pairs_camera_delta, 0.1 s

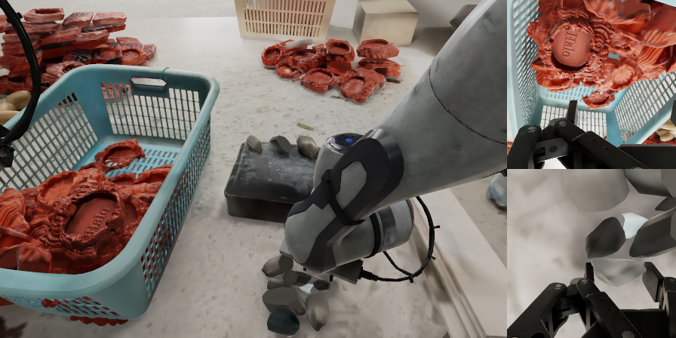R 140 215 747, 0 75 66, -90 -29 33, 51. L -348 -8 434, -3 35 94, -100 5 -5, 88. Camera 672, 0 -75 -66

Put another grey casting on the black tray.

R: position x=+2 y=-25 z=-22 rotation rx=+0.0 ry=+0.2 rz=+0.2 grip=-40
